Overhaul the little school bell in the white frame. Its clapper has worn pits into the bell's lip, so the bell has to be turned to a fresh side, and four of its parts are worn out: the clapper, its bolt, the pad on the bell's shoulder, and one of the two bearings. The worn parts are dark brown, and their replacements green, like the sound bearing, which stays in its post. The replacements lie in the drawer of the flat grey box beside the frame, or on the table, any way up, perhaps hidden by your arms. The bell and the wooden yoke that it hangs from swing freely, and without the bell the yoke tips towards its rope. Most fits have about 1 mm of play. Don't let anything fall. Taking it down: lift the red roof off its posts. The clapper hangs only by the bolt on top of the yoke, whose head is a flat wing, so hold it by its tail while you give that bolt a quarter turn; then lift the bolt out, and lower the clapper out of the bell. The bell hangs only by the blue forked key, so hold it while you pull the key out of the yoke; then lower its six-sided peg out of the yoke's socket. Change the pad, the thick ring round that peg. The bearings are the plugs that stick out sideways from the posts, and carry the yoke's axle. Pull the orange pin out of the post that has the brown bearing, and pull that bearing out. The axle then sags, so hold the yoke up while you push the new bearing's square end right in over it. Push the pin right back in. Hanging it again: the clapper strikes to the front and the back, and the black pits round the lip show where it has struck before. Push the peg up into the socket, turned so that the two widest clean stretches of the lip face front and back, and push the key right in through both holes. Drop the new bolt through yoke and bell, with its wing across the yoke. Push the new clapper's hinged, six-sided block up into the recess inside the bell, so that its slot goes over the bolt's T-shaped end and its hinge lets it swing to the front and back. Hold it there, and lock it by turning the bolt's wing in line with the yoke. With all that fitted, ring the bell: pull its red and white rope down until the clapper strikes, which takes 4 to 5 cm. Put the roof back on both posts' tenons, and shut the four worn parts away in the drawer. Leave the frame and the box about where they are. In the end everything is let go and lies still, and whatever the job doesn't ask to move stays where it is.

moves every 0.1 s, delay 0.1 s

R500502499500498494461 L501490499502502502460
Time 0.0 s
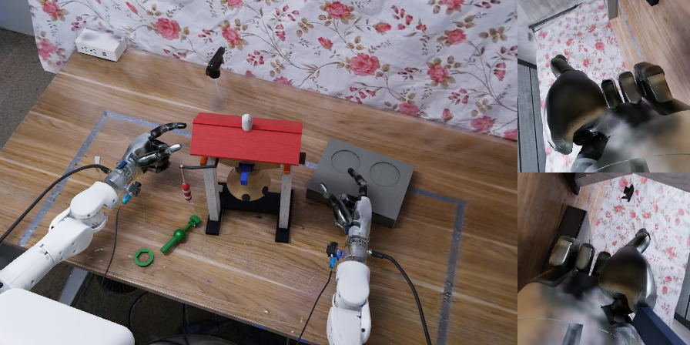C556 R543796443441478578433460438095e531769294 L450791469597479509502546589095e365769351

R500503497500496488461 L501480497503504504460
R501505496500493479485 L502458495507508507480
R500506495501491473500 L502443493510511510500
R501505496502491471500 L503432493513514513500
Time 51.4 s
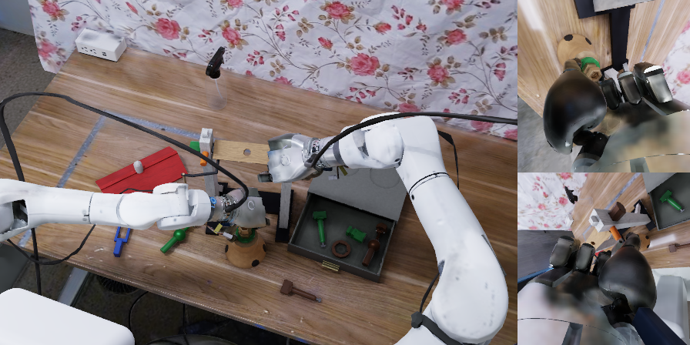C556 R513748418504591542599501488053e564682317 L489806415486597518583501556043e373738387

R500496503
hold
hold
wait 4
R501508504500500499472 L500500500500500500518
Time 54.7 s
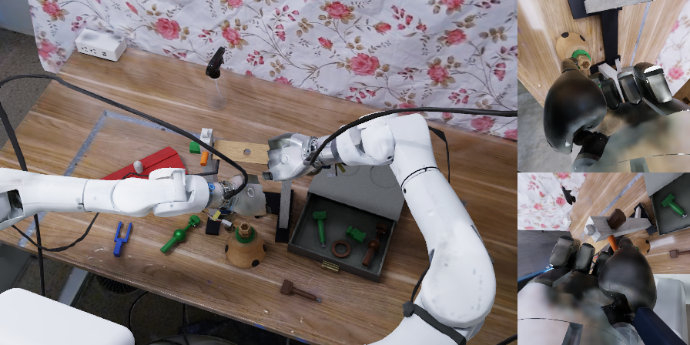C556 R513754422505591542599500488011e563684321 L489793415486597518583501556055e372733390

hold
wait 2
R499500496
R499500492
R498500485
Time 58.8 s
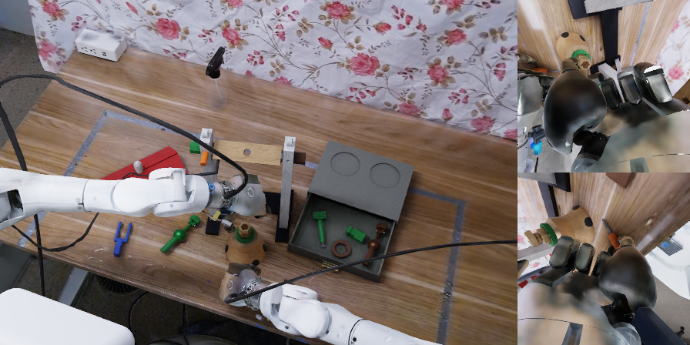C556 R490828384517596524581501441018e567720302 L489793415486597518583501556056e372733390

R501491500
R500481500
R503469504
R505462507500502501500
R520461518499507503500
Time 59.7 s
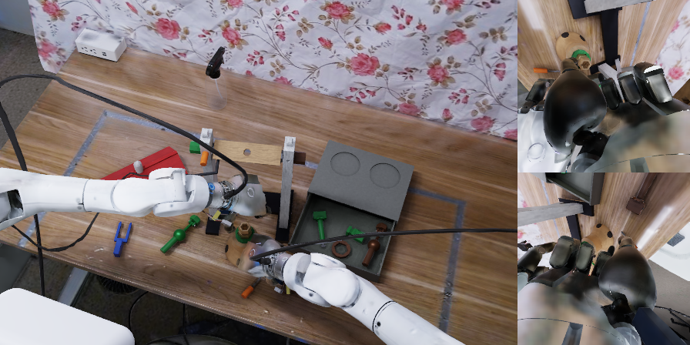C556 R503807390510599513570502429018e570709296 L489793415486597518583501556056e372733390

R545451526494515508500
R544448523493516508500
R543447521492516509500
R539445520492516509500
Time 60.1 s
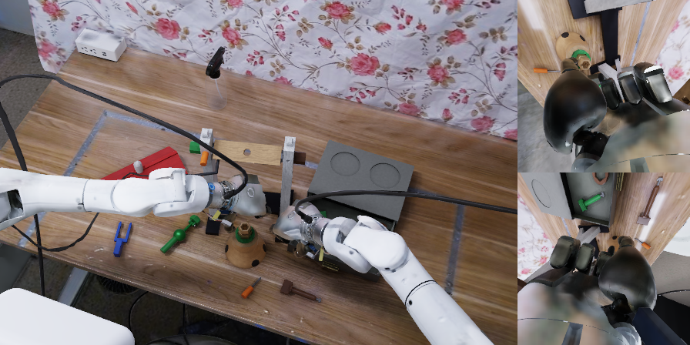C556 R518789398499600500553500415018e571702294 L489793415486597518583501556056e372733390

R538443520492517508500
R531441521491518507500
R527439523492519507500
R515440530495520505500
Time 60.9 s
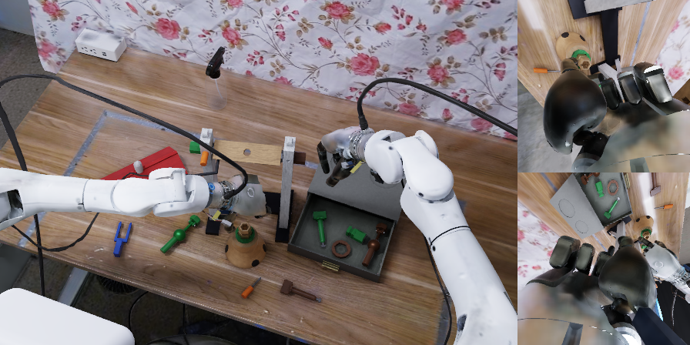C556 R533750419478597490502490401019e570690302 L489793415486597518583501556056e372733390

R470491533508509496500e495502524
R477498521506505497500
R483499513504502498500
R493499506
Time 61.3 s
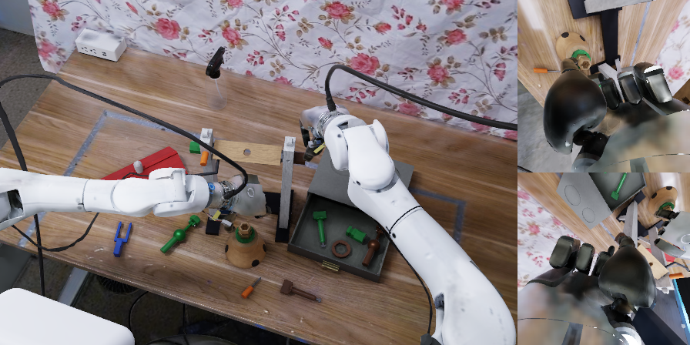C556 R523747430482598501489499401019e568689310 L489793415486597518583501556056e372733390

R497499502
hold
R499498501
R500498501
R499498501
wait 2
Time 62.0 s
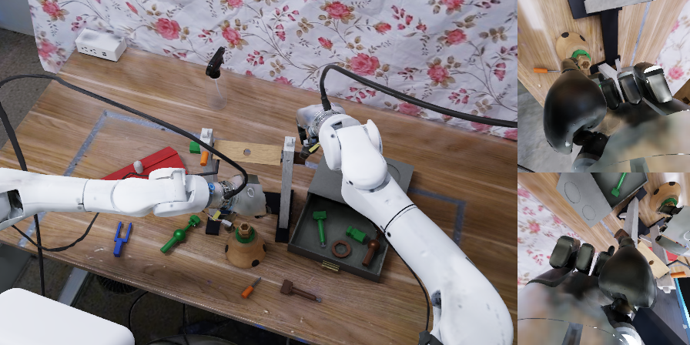C556 R522747431483598502489500401019e568689311 L489793415486597518583501556056e372733390

hold
hold
R499506500501500500521
R498512500501501499521
R498519498500501500511
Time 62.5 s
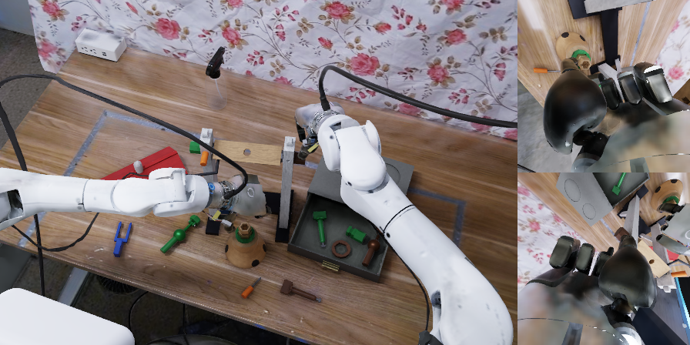C556 R522747432483598504489502401033e568690311 L489793415486597518583501556056e372733390

R496523498
R498520499
R499516499
R499508499
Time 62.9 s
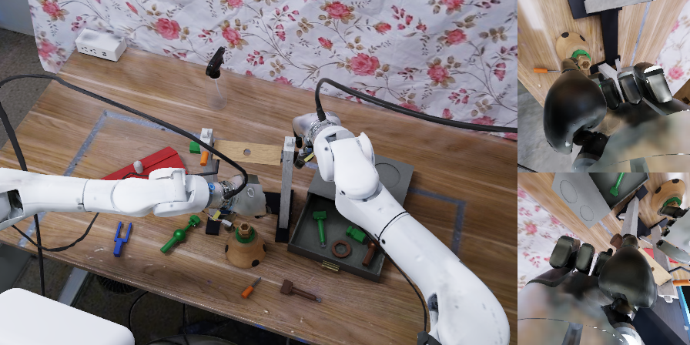C556 R521754432483598504488502401038e568692311 L489793415486597518583501556056e372733390

R500504499
hold
hold
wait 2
R500501500500500499475
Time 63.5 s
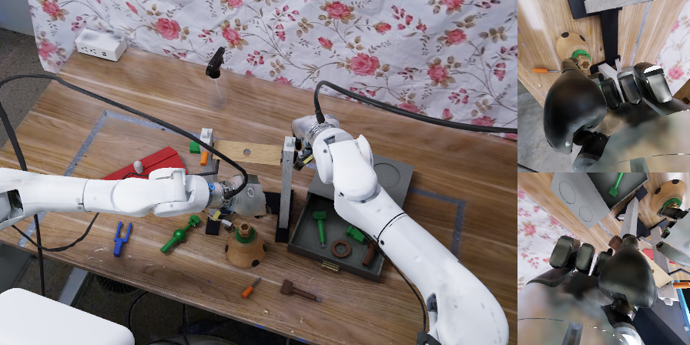C556 R520755432483598504488502401038e568693312 L489793415486597518583501556056e372733390

R500501500500500500475
R500500499500500500490
R499500500500500500495
R499500500500500500495
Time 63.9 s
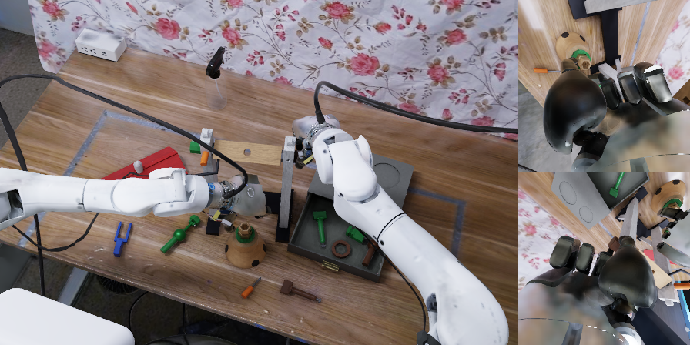C556 R521755432483598504488502401023e568693312 L489793415486597518583501556056e372733390

R500500500500500500495
R500500500500500500505
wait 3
R504500499
R508500499
R516500498
R523500498
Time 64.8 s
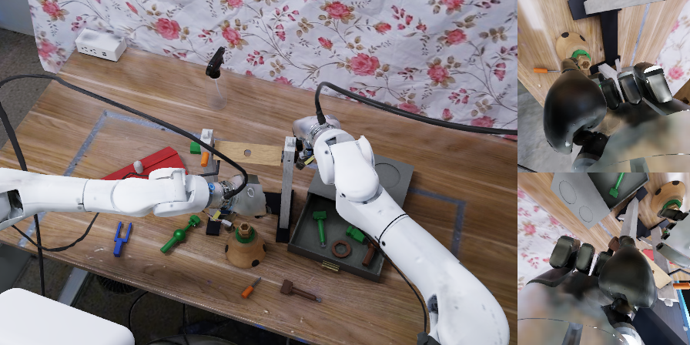C556 R521755431483598504489502401023e568693311 L489793415486597518583501556056e372733390

R531503497499501500500
R532506497
R522527494499497500500
R510546492498493500500
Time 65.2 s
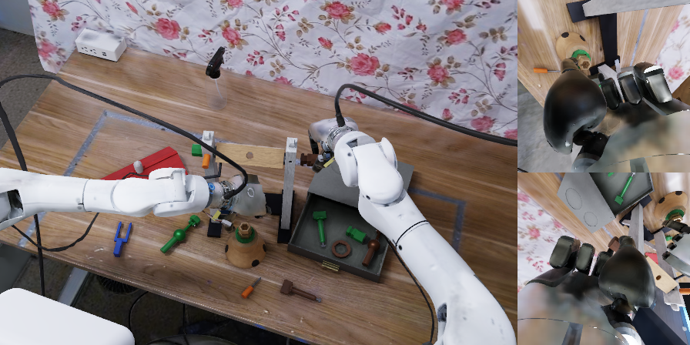C556 R530757430483598503491502400023e569694307 L489793415486597518583501556056e372733390

R504565486496490500500
R504570486496490500500
R504573486496490501500
R503573486496490501500
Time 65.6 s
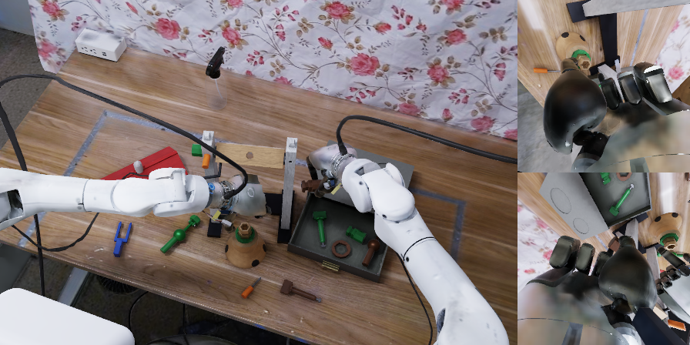C556 R531780426482598498505499400023e569701308 L489793415486597518583501556056e372733390

R504572486496490500500e493530513
R504571486496490500500e491531516
R503560490497493501500
R504549494498496500500
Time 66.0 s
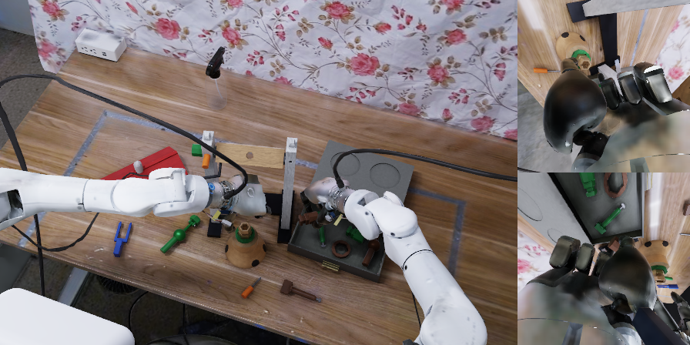C556 R531806422482598492520495402023e566711313 L489793415486597518583501556056e372733390

R504540496
R503536497
R503526498
R503518499
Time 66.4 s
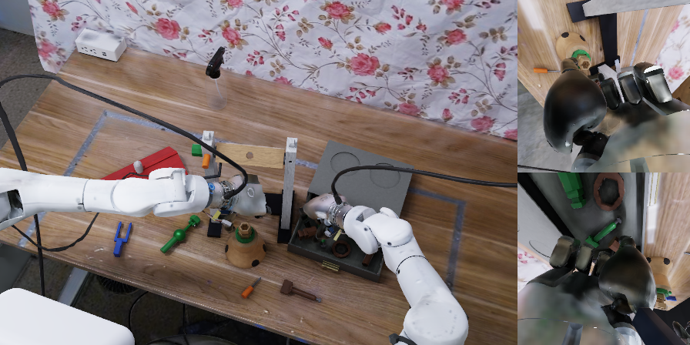C556 R531821421482598490523494403023e563717318 L489793415486597518583501556056e372733390

R503508500
R502503500
R502501500
R502501500
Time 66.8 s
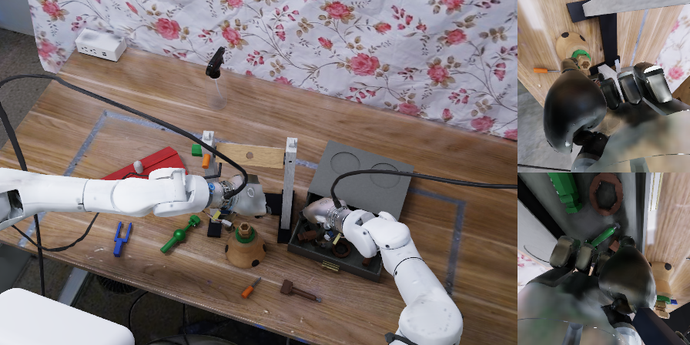C556 R532824420482598490523494403023e562719319 L489793415486597518583501556056e372733390

R502501500
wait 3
R501500500500500500519 L501498494505500500500
R500500500500500500519 L501495488510499499500
R500490500500500500510 L508480479513497494500
R499481500 L514466477515494489500
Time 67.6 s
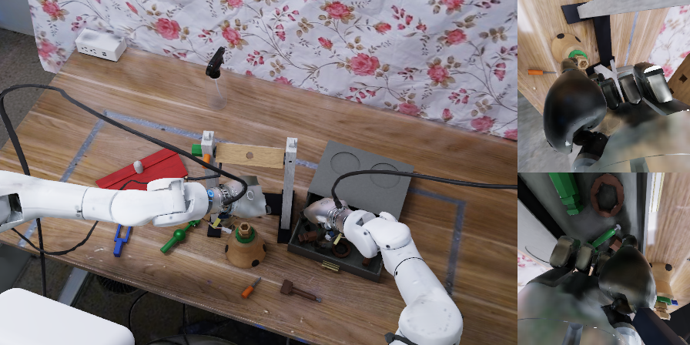C556 R532824420483598490522494403036e562719319 L489790414487595529581494558056e372734389

R502471502501501500500 L520452482512492485500
R503466503501503500500 L521448487508491483500
R514476504502511499500 L520443500506489480500
R524489504503518499500 L518443506505487478500
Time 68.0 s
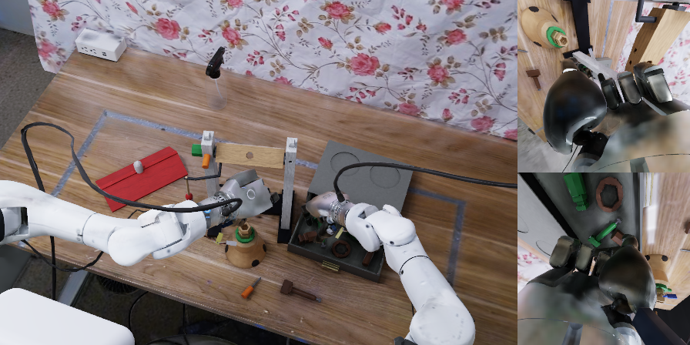C556 R533815420483598491518494402036e565715315 L496770412502589545569466565056e377740387

R533499500502524499500 L511449515504486477500
R535502498502527499500 L507455519503486477500
R536501499502528499500 L497472524502488481500
R535501500503528499500 L493485523502490484500e500523483
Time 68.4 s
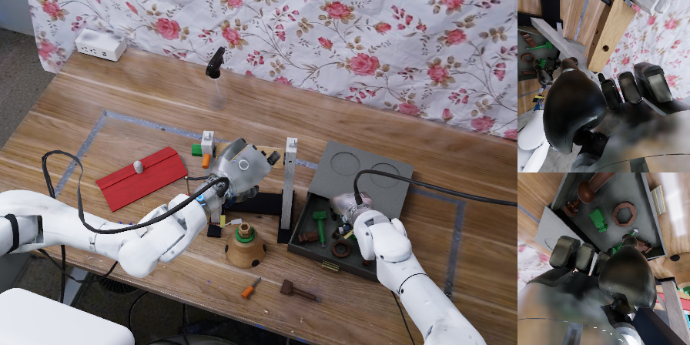C556 R548814421484599500483497401036e567715307 L499749419519582554541443572056e383745385

R531501500503525499500 L491497518502493490500e496520484
R526501499502521499500 L492505511500496493500
R517500500501514499500 L496505505499498497500
R510499502501509499500 L497503503
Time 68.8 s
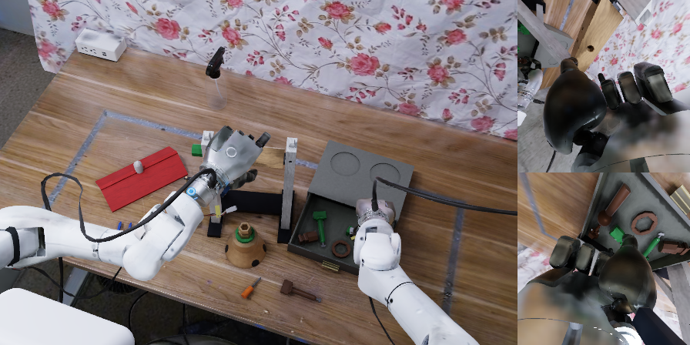C556 R561815421487599508452501412036e567716305 L496746426526577558526437573056e382750381

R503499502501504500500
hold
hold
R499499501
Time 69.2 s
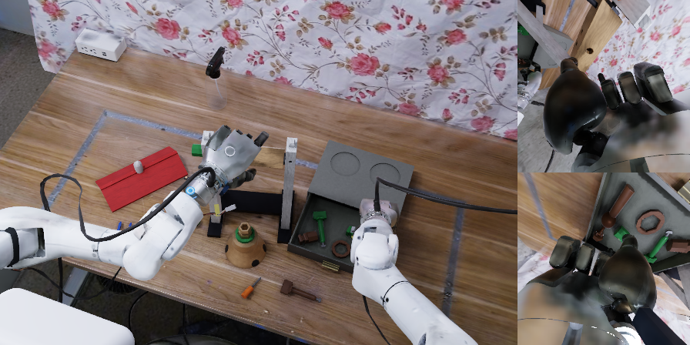C556 R562815421488599510447502415036e567717306 L496746426526578558526437573056e382751380

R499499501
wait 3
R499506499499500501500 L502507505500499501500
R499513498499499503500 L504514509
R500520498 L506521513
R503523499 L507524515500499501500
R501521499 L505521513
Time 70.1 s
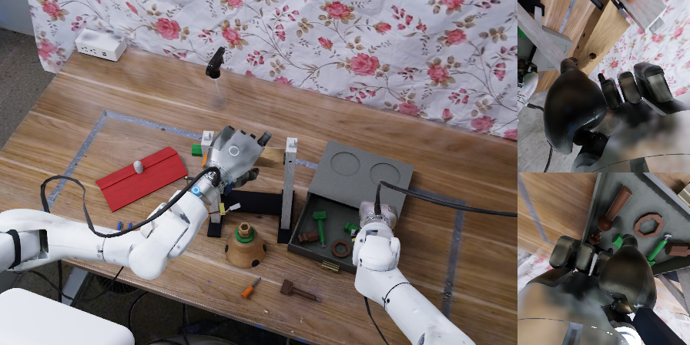C556 R562819421485598509448500415036e566719306 L497751430525578558525437573056e383752380

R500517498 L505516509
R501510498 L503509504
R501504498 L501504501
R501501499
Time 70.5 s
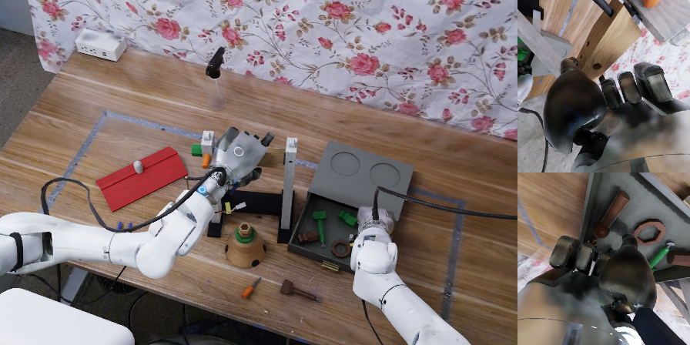C556 R561824421485598509448500415036e565721308 L499756434523578558525437574056e384753379

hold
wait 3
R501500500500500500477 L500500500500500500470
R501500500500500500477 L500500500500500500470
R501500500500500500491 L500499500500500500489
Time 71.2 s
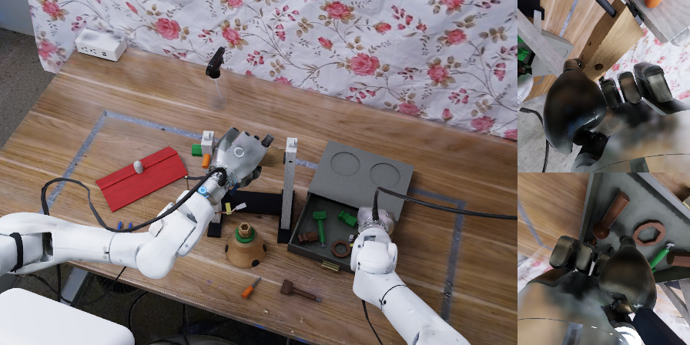C556 R562825421485598509448500415019e565721308 L499757433524578558525437574041e384753379

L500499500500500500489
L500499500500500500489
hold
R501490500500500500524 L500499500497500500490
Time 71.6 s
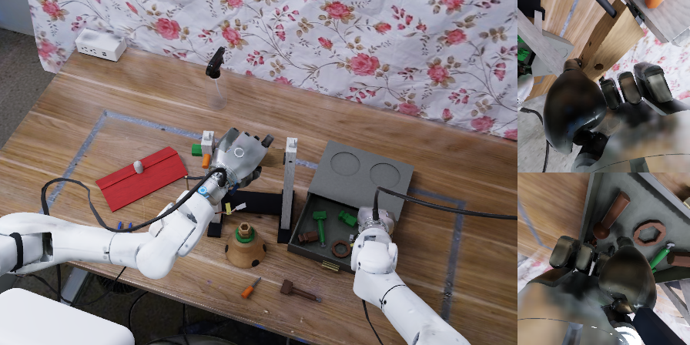C556 R562825421485598509448500415014e565721308 L499757433524578558525437574041e384753379

R500481500500500500524 L500499500494500500490
R500475502501496497513 L500498501493500501490
R499475504501491495500 L500498500493500501490
R499485505501482491500 L500498500491500501490
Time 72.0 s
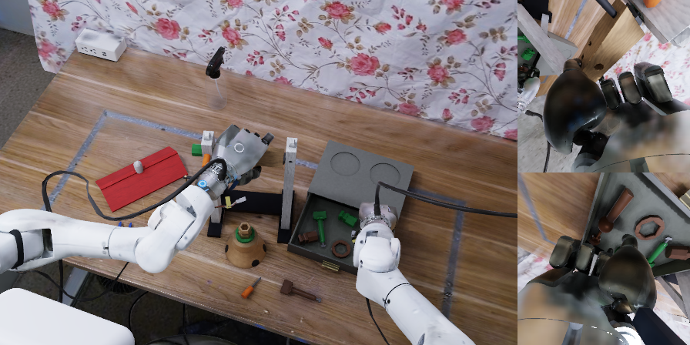C556 R562818421487599508451501413036e567718306 L499757433523583552526444579041e385751380

R500493505501476488500 L501497500489500500490
R502500502500474487500 L501497501488500500490
R503500502500474487500 L501496501487500501490
R502498504501473488500 L501496500487500501490
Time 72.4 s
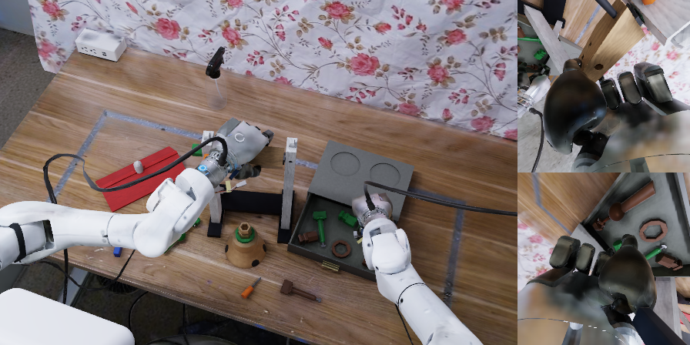C556 R561815423501600508484508402036e568715305 L499757433522590537526458587041e386748383

R501498505502473489500 L501496500487500501490
R501498506502473489500 L501495501487500500490
R500499506502473489500 L501495502486499500490
R498499508502473490500 L501495502487499500490
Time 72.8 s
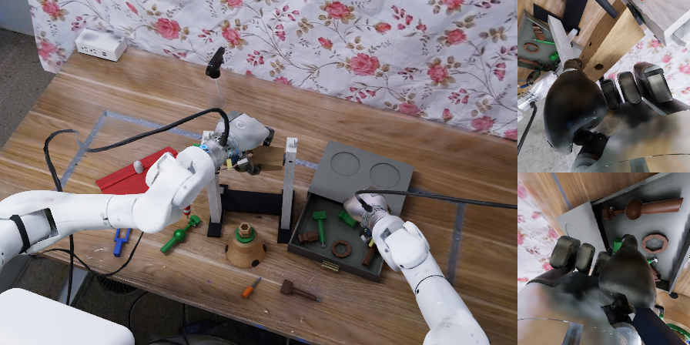C556 R561814425512598514525510404036e567713309 L499757433521596519526476593041e388744386

R498499509502473490500 L502495502488499501490
R497499511502473489500 L502495502491500500490e504483511
R496499513502473489500 L502495501493500500490e501482511
R494500515502475489500 L500495502494500500490
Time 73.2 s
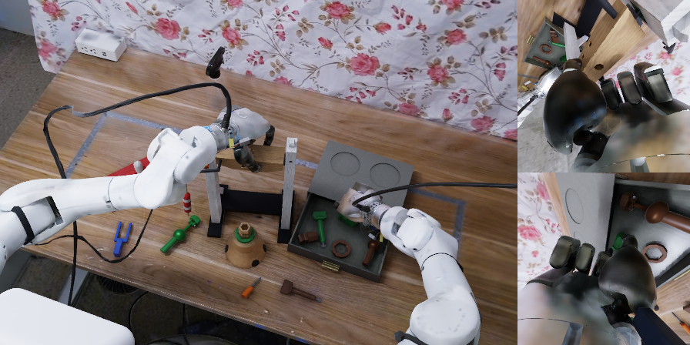C556 R559814429519595524561507421036e564712318 L499756433520598503526492596041e390740388

R495500516502477490500e484504529 L500495502494500500490
R496500512502484493500e487504521 L500495503497500500490
R497500509501490496500 L501496502e498486507
R498501504500495497500 L501497501e498487507
